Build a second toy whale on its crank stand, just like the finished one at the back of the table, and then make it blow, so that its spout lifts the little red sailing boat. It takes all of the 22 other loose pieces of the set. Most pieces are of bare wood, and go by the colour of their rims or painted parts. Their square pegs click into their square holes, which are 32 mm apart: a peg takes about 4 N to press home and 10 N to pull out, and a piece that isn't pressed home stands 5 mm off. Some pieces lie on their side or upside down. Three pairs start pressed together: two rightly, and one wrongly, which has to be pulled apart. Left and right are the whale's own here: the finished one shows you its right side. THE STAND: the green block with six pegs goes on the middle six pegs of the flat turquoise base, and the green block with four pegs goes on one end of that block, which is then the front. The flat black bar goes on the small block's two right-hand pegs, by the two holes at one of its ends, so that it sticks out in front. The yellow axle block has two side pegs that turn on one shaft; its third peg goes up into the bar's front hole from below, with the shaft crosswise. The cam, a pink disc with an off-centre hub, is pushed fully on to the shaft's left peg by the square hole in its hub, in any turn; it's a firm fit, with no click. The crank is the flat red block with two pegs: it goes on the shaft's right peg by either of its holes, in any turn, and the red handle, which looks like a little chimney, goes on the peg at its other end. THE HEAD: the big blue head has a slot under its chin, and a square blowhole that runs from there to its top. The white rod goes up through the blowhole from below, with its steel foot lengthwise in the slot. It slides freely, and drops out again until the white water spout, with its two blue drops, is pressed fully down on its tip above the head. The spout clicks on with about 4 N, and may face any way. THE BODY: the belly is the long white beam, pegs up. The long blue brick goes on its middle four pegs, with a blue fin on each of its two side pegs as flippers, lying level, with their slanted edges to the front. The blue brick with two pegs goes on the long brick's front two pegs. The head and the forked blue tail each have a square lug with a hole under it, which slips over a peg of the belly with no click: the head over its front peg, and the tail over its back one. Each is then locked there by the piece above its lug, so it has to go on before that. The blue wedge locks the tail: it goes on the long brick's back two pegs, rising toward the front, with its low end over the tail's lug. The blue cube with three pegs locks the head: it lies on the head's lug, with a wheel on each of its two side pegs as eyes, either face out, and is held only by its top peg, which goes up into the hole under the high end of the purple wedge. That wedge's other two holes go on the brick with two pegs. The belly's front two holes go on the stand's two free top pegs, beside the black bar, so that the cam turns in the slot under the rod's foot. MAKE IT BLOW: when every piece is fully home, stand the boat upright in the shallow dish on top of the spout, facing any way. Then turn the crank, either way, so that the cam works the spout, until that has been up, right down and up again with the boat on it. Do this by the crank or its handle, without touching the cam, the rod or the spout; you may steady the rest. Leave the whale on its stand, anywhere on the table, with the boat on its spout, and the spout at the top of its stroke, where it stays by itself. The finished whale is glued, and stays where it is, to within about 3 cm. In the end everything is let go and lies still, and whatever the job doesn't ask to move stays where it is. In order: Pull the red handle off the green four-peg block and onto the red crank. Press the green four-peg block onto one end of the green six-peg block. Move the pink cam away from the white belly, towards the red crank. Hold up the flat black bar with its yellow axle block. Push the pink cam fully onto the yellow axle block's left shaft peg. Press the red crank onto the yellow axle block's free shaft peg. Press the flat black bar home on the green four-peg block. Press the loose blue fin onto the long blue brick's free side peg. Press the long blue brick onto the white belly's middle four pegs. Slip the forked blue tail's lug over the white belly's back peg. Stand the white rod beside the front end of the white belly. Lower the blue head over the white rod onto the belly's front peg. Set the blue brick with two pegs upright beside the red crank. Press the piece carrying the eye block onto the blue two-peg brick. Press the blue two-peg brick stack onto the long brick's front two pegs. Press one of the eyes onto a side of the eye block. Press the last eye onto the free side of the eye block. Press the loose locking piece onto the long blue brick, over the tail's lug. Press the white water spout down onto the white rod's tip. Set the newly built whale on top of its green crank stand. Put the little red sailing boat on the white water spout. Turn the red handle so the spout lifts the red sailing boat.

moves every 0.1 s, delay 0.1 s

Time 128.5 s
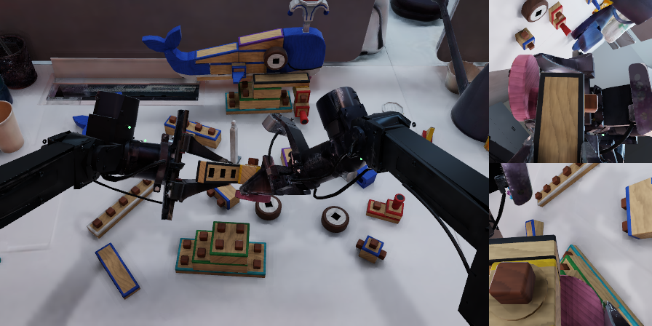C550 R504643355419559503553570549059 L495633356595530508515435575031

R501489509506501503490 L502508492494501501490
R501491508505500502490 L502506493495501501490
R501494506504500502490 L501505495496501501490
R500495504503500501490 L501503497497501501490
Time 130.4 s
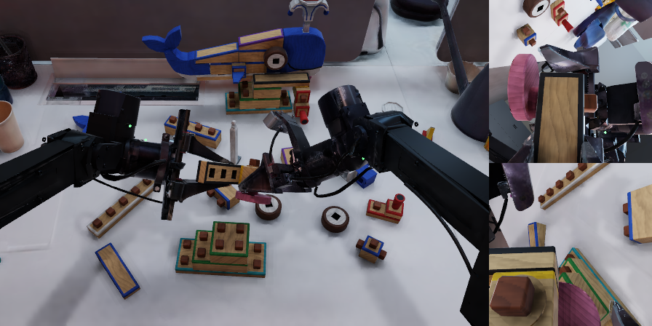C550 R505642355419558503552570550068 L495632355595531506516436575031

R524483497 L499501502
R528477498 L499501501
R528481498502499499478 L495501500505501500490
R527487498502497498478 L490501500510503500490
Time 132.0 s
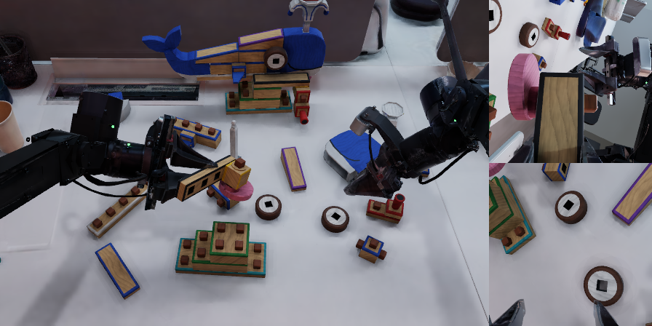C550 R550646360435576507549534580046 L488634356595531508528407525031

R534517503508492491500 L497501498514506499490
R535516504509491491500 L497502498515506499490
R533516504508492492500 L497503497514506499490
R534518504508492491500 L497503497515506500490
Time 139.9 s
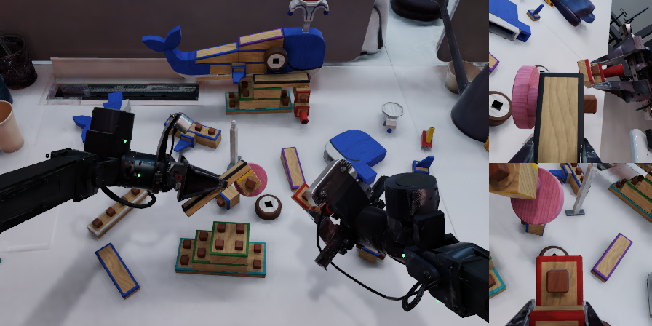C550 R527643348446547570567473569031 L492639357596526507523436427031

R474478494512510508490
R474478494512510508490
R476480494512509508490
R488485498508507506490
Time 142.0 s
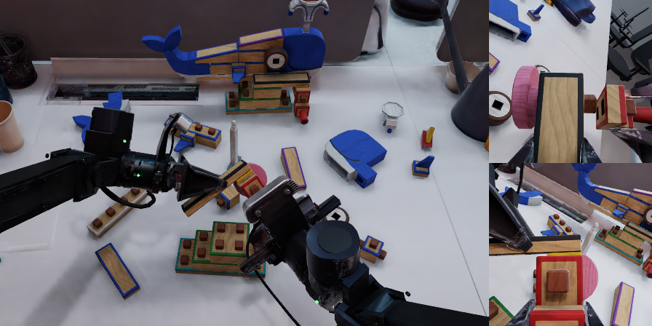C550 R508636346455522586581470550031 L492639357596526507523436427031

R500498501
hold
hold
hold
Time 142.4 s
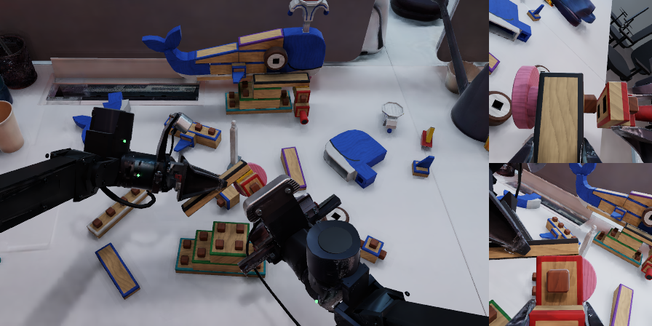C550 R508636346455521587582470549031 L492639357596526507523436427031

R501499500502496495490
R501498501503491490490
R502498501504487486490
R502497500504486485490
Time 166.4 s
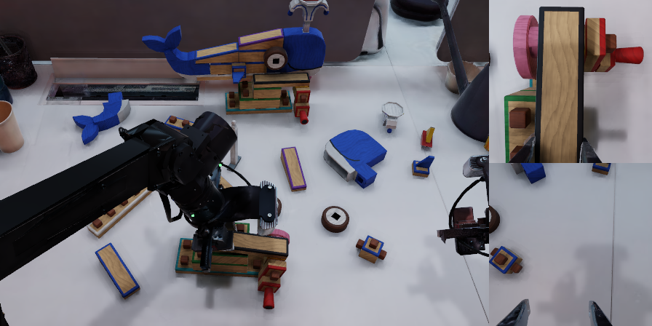C550 R585638336495582557600500509040 L496652337536593503494506400031

L499500500498500493490
L499500500496500491490
L500500500495500491490
L499500500496501491490
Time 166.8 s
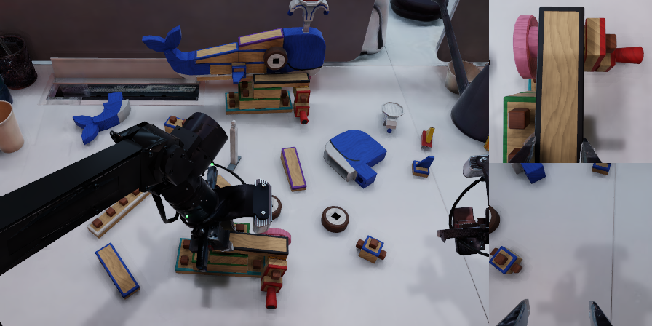C550 R585638336495582557600500509040 L496653337543590501495503400031

L500499499496501491490
L500499499497500494490
L500499499499500497490
L500500499
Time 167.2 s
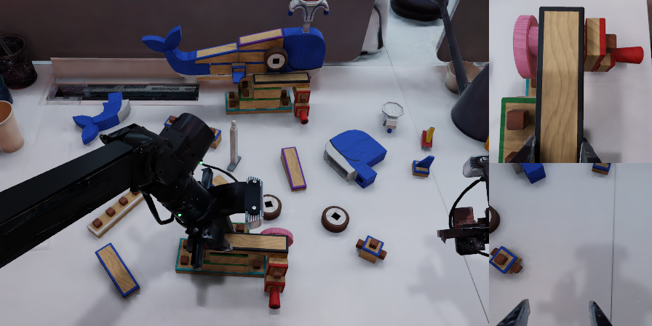C550 R585638336495582557600500509040 L496653337549587498496500400031

L500501499
hold
hold
hold
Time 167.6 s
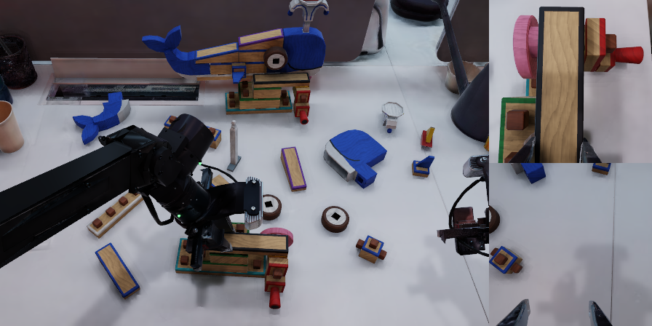C550 R585638336495582557600500509040 L496653337550587498496500400031

hold
hold
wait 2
L494513497498500504490
L488526494496499507490
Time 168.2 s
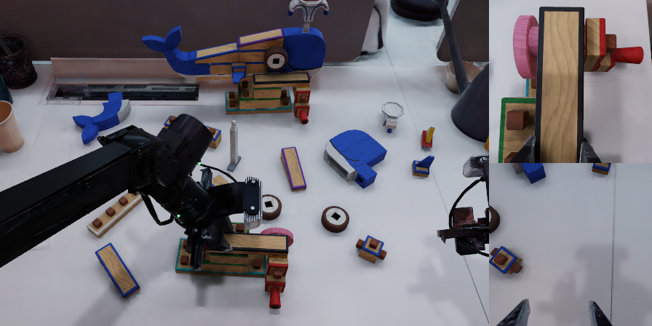C550 R585638336495582557600500509040 L496654337550586498495500400031

L483534492494498511490
L478539489492498515490
L478538490493498516490
L479534491494498516490
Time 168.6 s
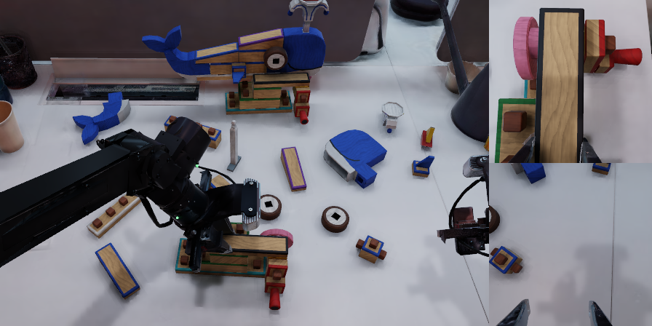C550 R585638336495582557600500509040 L496654337552585497495500400031

L479534492494498516490
L485524495497499512490
L491513498499499508490
L496505499500500504490
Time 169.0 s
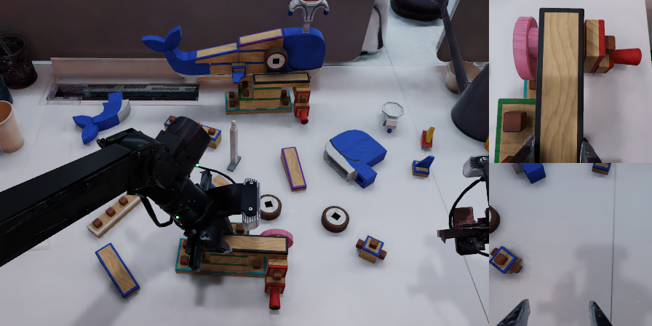C550 R585638336495582557600500509040 L496654337552585497495499400031

L500497501502500501490
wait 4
L499500500501500502514
L499500501501500501508
hold
L500498501
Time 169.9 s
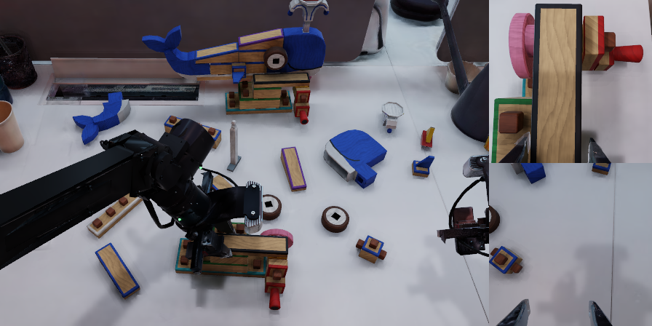C550 R585638336495582557600500509040 L496655337550587498495501400039

L500498501
L501498500
L501498500
L506493499
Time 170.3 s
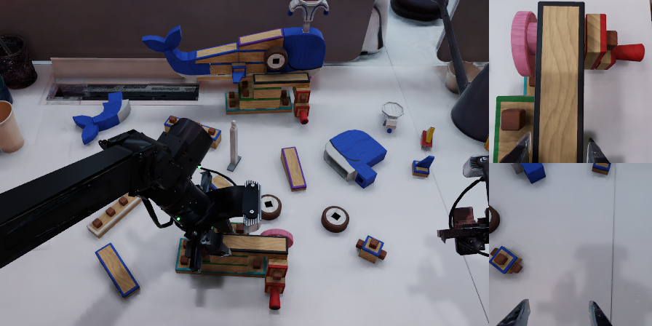C550 R585638336495582557600500509040 L496655337550587498495500400039

L511489498499500499500
L521492496499500500540
L525499495498500502540
L520503496498499502537
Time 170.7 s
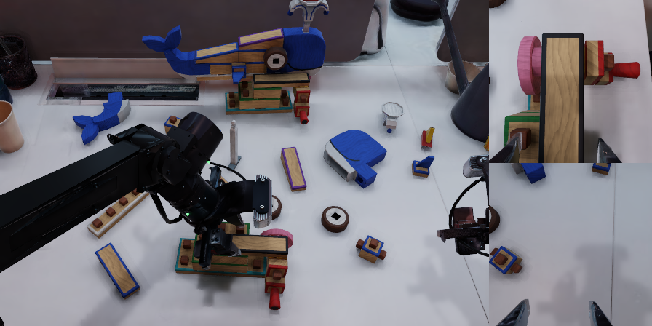C550 R585638336495582557600500509040 L503652336551586497494500400071

L514505498499498503518
L511505500500498503507
L512505500501499503500
L510505500
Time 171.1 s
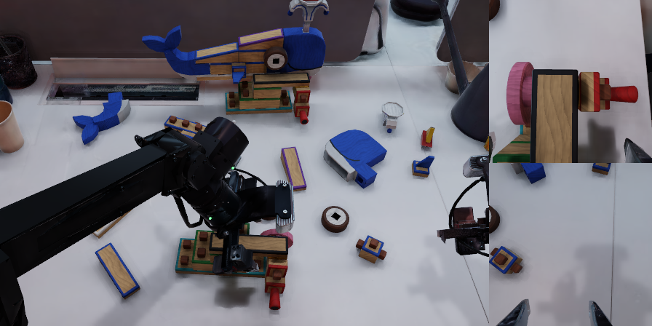C550 R585638336495582557600500509040 L508654335549587496494499400088

L506503501
L505502501
L506502501
L507503501
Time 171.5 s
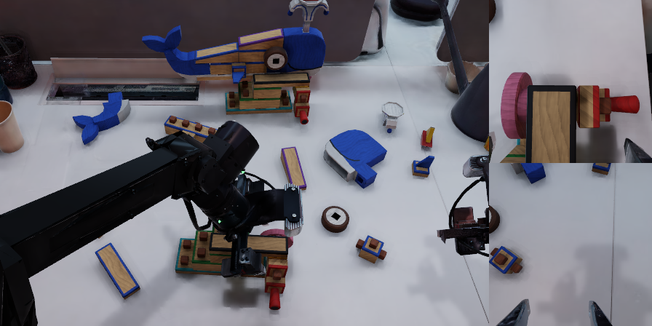C550 R585638336495582557600500509040 L510655335548587497494499400088

L507503501501499502500
L506502502
L503501501
hold
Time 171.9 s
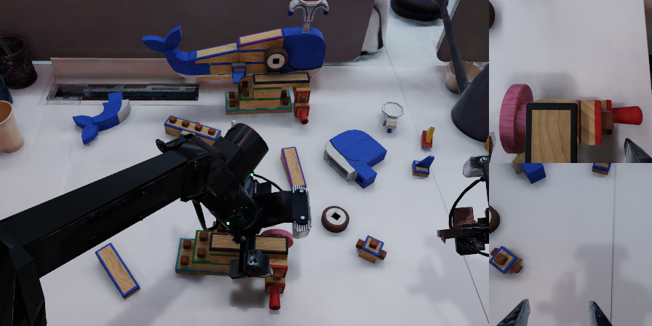C550 R585638336495582557600500509040 L512656335548588497494500400088

hold
hold
L501503501
L502505501
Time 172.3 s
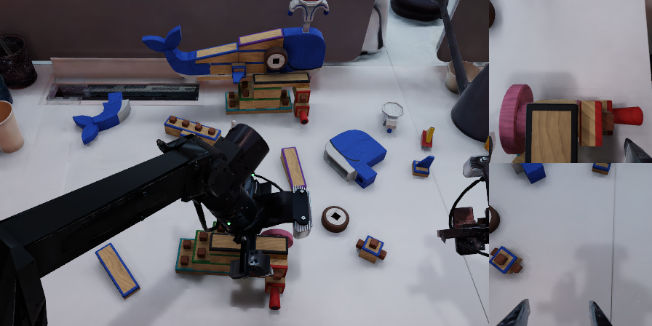C550 R585638336495582557600500509040 L512656335547588497495500400088

L505508501
L506509501
L504507500
L503506500
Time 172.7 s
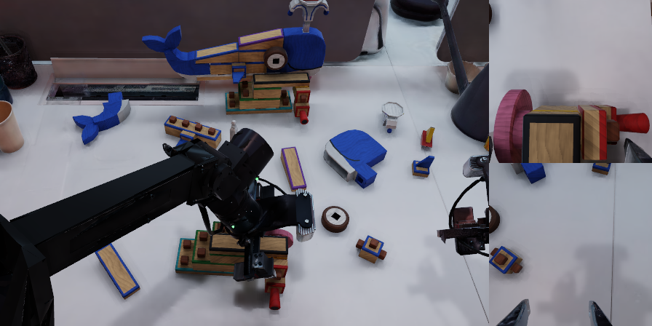C550 R585638336495582557600500509040 L514659335547588497495500400088

L503507501
L504507500
L504508500
L504508500
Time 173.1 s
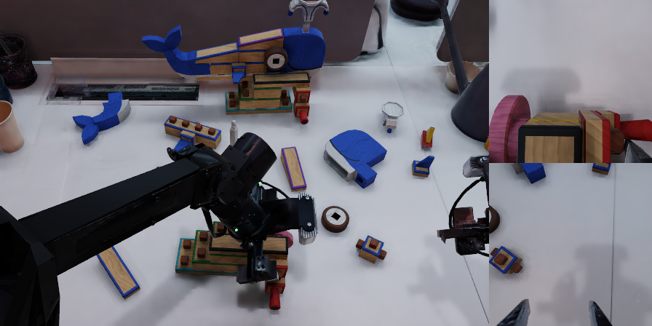C550 R585638336495582557600500509040 L515661336547588498495500400088

L503507500
L502505500
L501503500
L500502500
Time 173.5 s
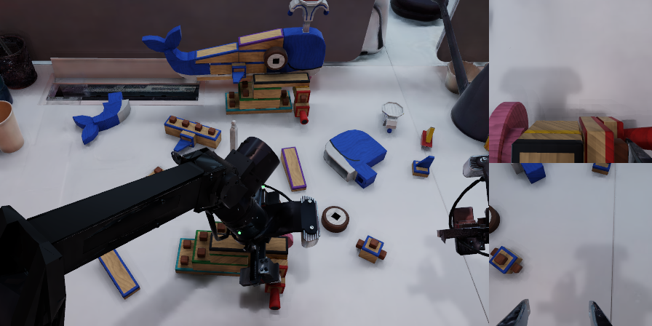C550 R585638336495582557600500509040 L516663336547588498495500400088

hold
hold
hold
L500501500499499500480
L501501500499500500480
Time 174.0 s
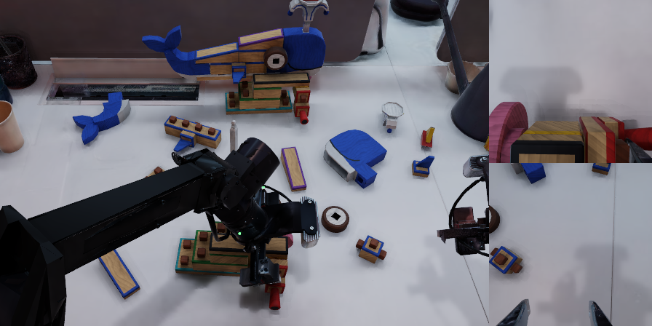C550 R585638336495582557600500509040 L516663335547588498495500400082

L501500500500500500487
L500500499500500500487
L500500500500500500487
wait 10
L500500500500500500514
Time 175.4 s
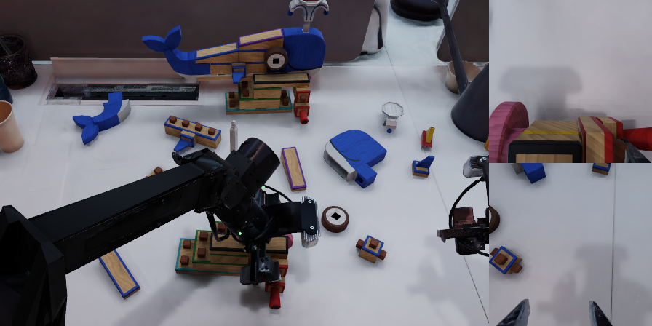C550 R585638336495582557600500509040 L516663336547588498495500400082

L500500500500500500507
L500500500500500500506
hold
hold
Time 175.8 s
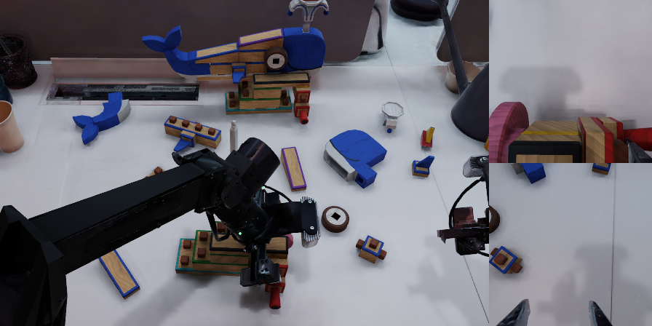C550 R585638336495582557600500509040 L516663336547588498495500400088

hold
R502506510502501499506 L498497500
R504512520505503499506 L496493500
R507517529507505498500 L494489500
R508519533509506498500 L492485501
R508517533509506498500 L493483502
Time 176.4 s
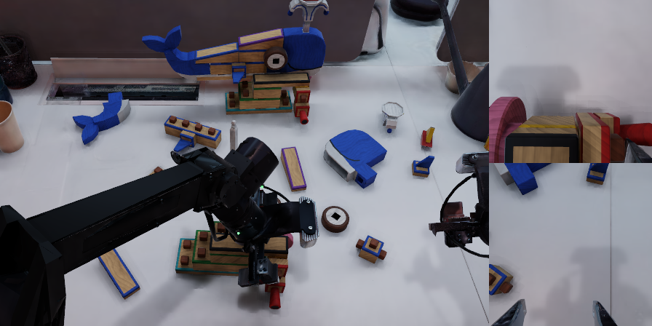C550 R586644344498578563600498505045 L514662335546589497496499400088

R508517533509506499500 L493482501
R508516534510507499500 L492481500
R508518535510507499500 L491479500
R506511524508505499500 L493484499
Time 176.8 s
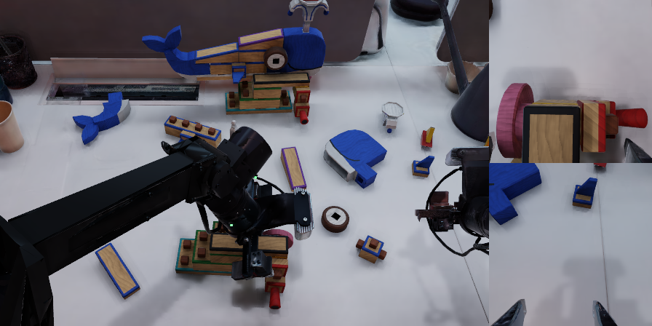C550 R589652356504571570600497498045 L512656336546589498496499400088

R506510524508505500500 L493485501501499498466
R507513528509505500500 L493483503501498498466
R508518533510506500500 L491481505501496497478
R506509524508505499500 L493486504500497498495
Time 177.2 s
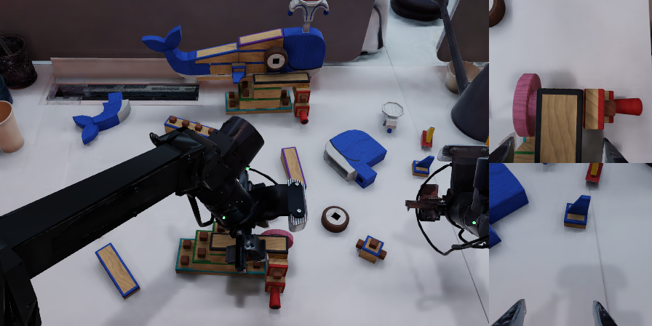C550 R590659366508565575600497492045 L509652337547588500499501400055

R506507525509505500500 L491484510501494496500
R507509531511505500500 L489483516502491495500
R508514533511506500500 L487479521503489494500
R508512530510506500500 L484481528504487493500
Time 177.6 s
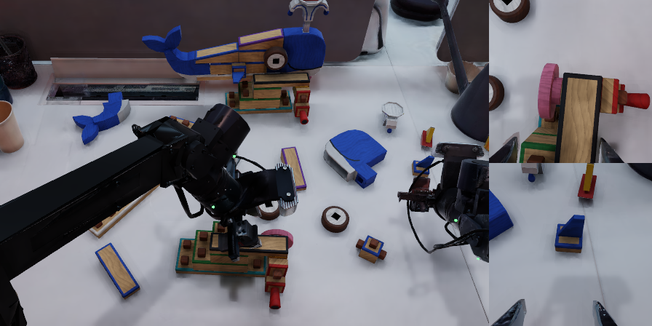C550 R592665376512558580599498487045 L505647343550586507508503400054

R507507529510505500500 L482485532504486492500
R506504523509504500500 L486488527504488493500
R505503517506503500500 L486490527504488493500
R504503516503502500500 L484491530504487493500
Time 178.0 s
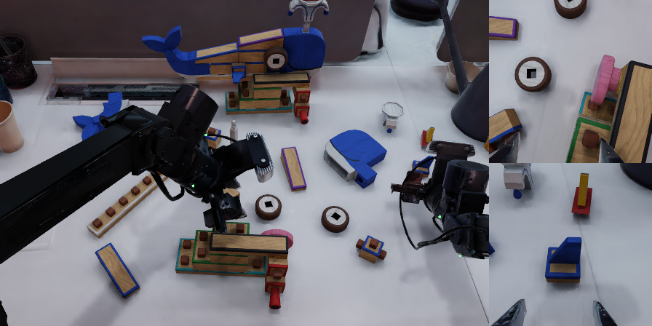C550 R594669384515552584598500483045 L499645353553582519525506403054

R504502513 L485492527504488493500
R502501506 L484492529504488493500
R502500501 L484493531505487493500
R502498501 L486493528505489493500
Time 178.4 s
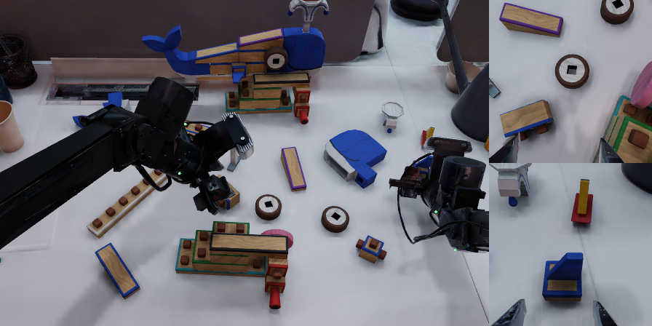C550 R594670387515551585598500482045 L492644364555577532541508409054

R502498501 L484495529504488494500
R502498500 L482495533504486493500
L485497529504488494500
L483497531504487494500
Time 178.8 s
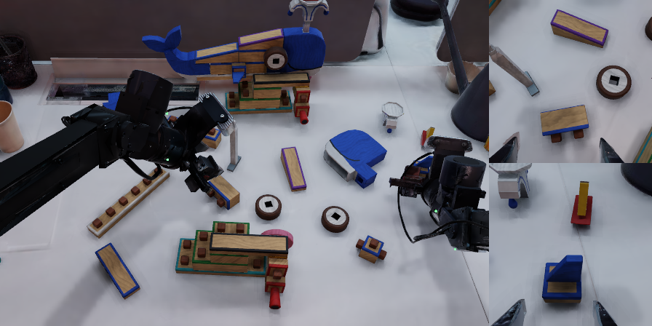C550 R595670387516551585598500482045 L486643374555572544555509417054

L481497533505486494500
L483497530504487495500
L482498531505487494500
L480500534505485493500
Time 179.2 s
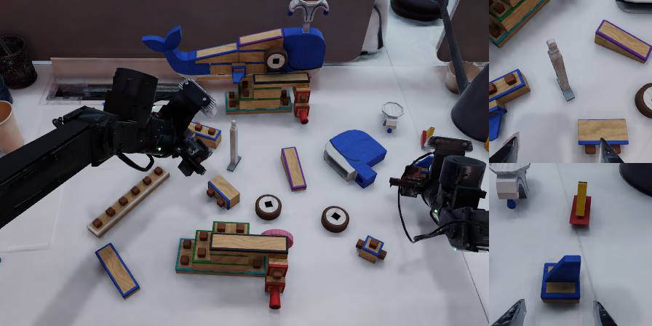C550 R595670387516550585598500482045 L480644384551567554568508427054

L484499530505487494500
L483505529504487495500
L482510531505486494500
L485509527505487494500
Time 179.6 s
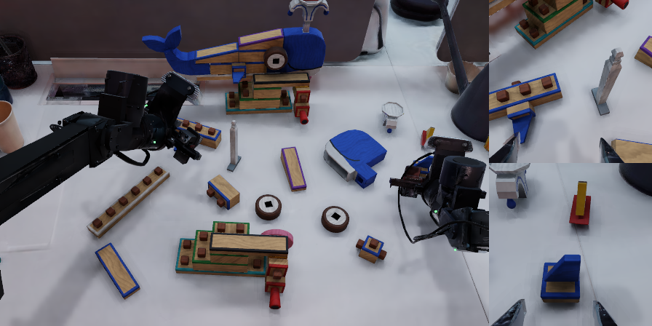C550 R595670387516550585598500481045 L474648395546561565579505439054

L486514524505487494500
L487517523506486494500
L489518521505487495500
L492513519504489495500
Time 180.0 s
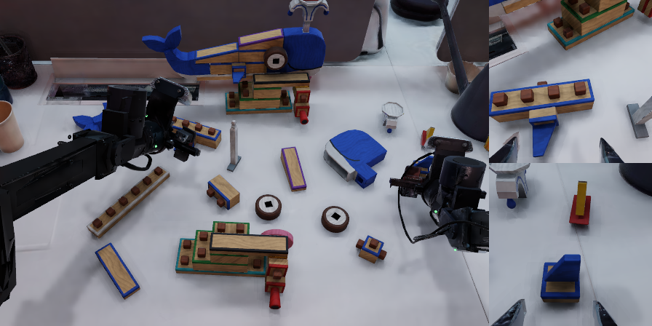C550 R595670387516550585598500481045 L469656402538556574588503453054

L494507517505491496500
L495505515505492496500
L496502513504493497500
L498500510503495498500
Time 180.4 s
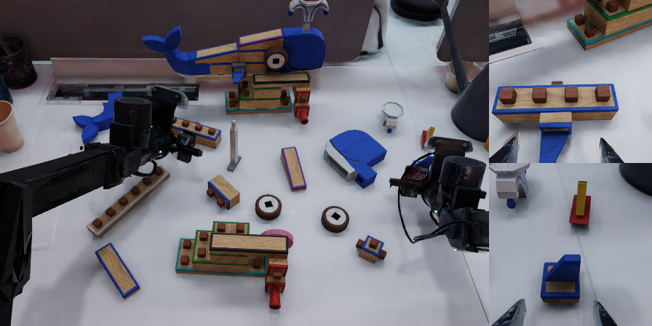C550 R595670387516550585598500481045 L468661406533552579592500461054

L500497509503497499500
L501496509503499499500
L501497510
L501498510
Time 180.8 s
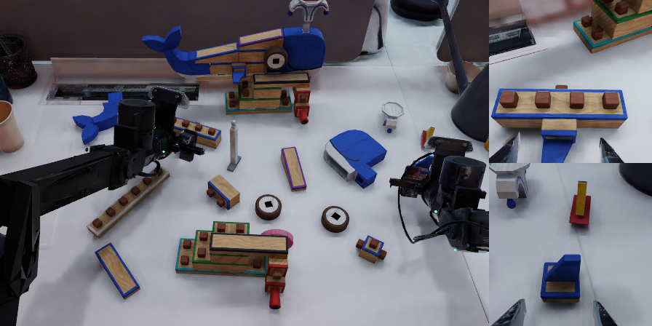C550 R595670387516550585598500481045 L468662408532551580593500463054

L501499509
L500498506
L499497503
L499496502
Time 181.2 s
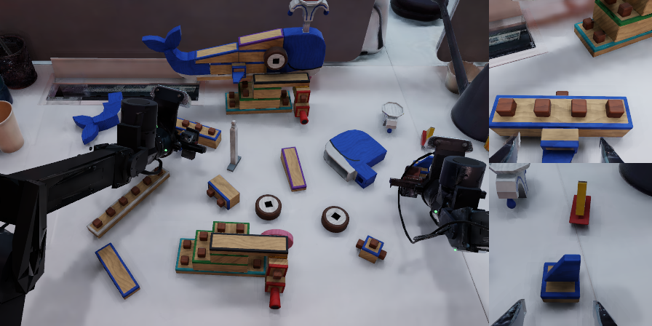C550 R595670387516550585598500481045 L469663410532551580593500463054

L499496503
L499496503
L499496502
L499497502
L499497501
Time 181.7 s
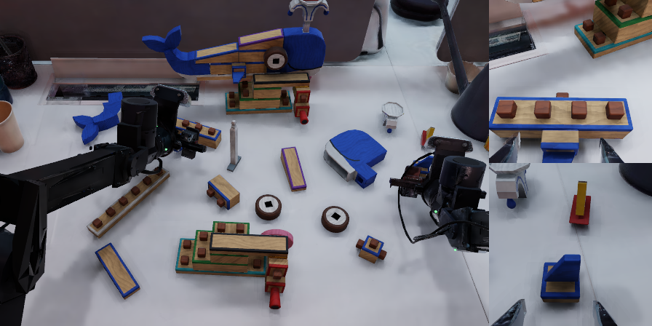C550 R595670387516550585598500481045 L469663410532550580593500463054

L499497501
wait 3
R501504508 L502502507
R502507513 L505505513
R502510514 L505510513
R502512511 L505514508
R502510509 L505511506
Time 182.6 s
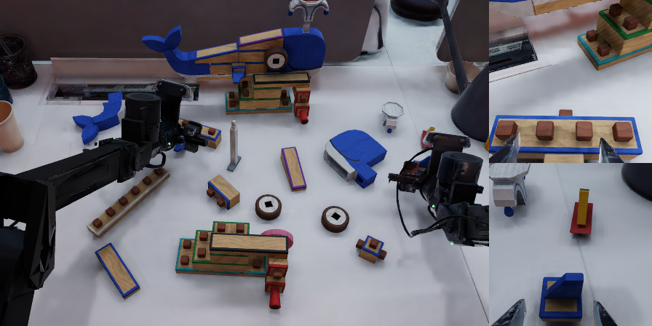C550 R595671392516549586598500481045 L470664416532549581593500463054

R502510508 L504507506
R501510506 L504506505
R501510506 L504507505
R501509506 L504508505
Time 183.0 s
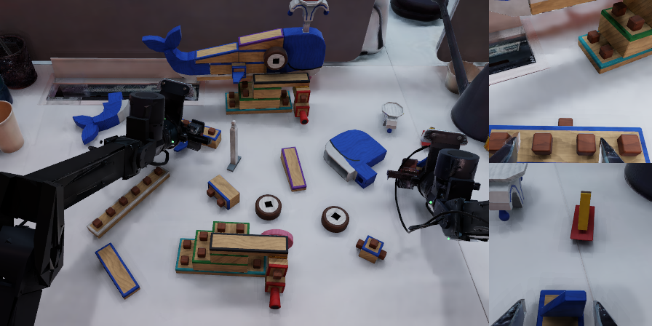C550 R596673395516549586598500481045 L471665418532549581593500463054

R501509506 L504508504
R501508503499500501473 L503506501499500500479
R501507500499500501473 L502505499499500500479
R500505500499500500484 L501504499499500500488
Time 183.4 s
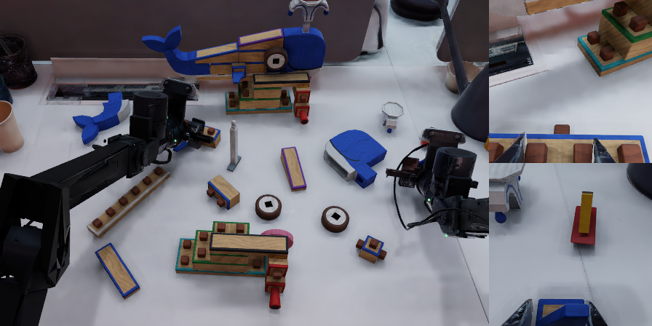C550 R596674396516549586598500481031 L472665420532548582593500463035

R500505500499500500489 L500506498
R500505500499500500489 L500506498
R500505500499500500489 L501505498
R500504500 L501505498
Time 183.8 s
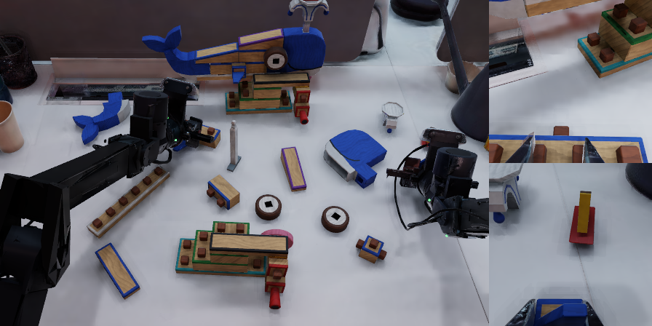C550 R596674397516549586598500481031 L472666420532549581593500463034

R499504499 L500504498
R499504498 L500504499
R500504499 L500504499
R500504499 L500504499
R500504499 L500503499
R499503498 L500503499
R500503498 L500503499
R500503498 L500503499
R500503498 L500503499
R500503499 L500502499
R499503499 L500502499
R500503499 L500503499
R500502499 L500502499
R500502499 L500502499
R500502499 L500502499
R500502499 L500502499
R500502499 L500502499
R500502499
R500502499 L500502499
R499502499 L500502499500500501520
R499502499 L500501499500500501520
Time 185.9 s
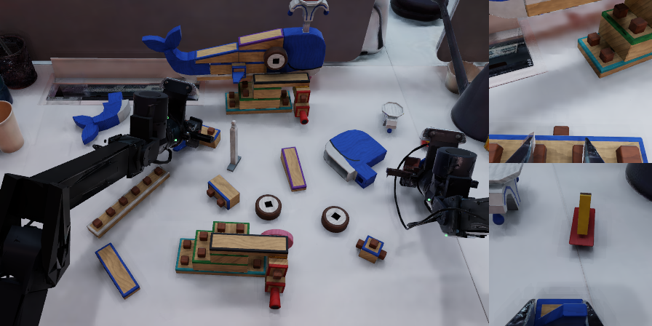C550 R596674397517549586598500481031 L471666420531548582594500465041

R500502499 L502502499499501500513
L506502497
L506502497
L506502497
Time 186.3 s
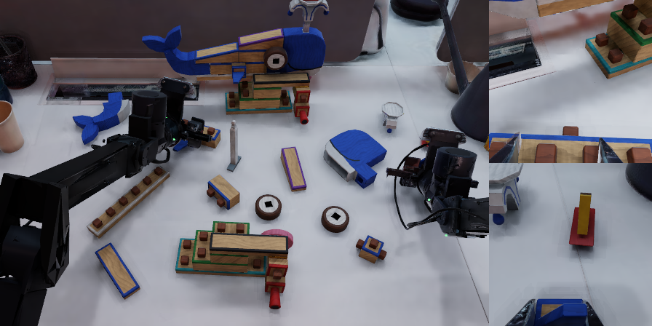C550 R596674397517549586598500481031 L470666420530548582594501466053

L506502497
L503497494
L500493491
L495487490
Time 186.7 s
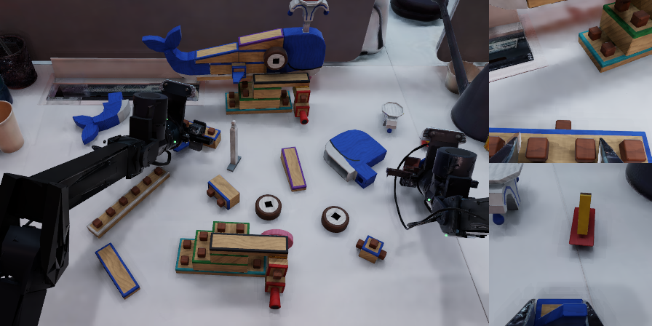C550 R596674397517549586598500481031 L472669418533552579593500462053

L500500500500500500500
L500500500
L498497503
L495498501
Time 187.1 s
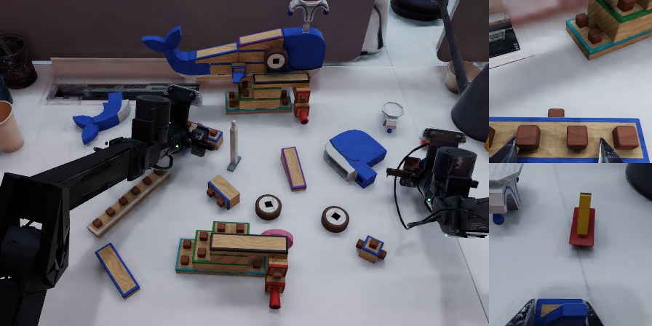C550 R596674397517549586598500481031 L473669416534552578592500460054

L495498501
L495498501
L496498502
L496498502
